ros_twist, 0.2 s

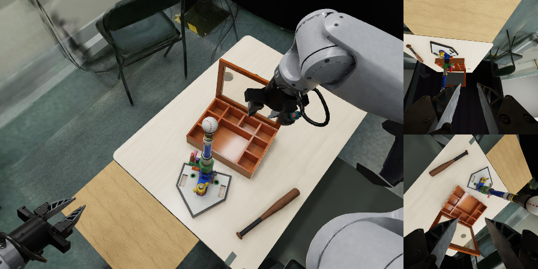R 337 -315 332, 20 16 -97, 41 88 23, 48. L 382 156 247, 40 -77 -50, 88 47 -1, 31. Camera 91 -19 902, 41 -23 -88, -48 -88 0

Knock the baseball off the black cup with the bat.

right_twist: {linear: {x: -0.029, y: -0.009, z: -0.110}, angular: {x: -0.08, y: -0.08, z: 0.72}}
right_gripper: {position: 0.049}
left_twist: {linear: {x: 0.000, y: 0.003, z: 0.001}, angular: {x: 0.00, y: 0.00, z: 0.02}}
left_gripper: {position: 0.032}
